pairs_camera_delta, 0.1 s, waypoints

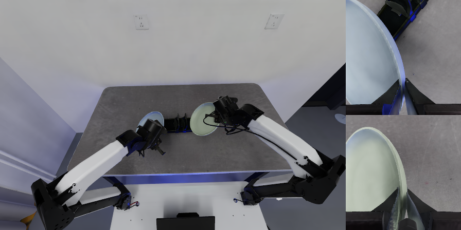R 239 10 705, 10 -2 99, 98 14 -9, 7. L -87 119 698, 15 8 98, 67 72 -17, 4. Camera 799, -2 -64 -77

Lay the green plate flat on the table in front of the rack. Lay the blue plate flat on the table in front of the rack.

R: position x=+36 y=+42 z=+19 rotation rx=-2.6 ry=-14.4 rz=+4.6 grip=-7 | L: position x=-26 y=+64 z=+22 rotation rx=-2.2 ry=-15.5 rz=+7.9 grip=-4
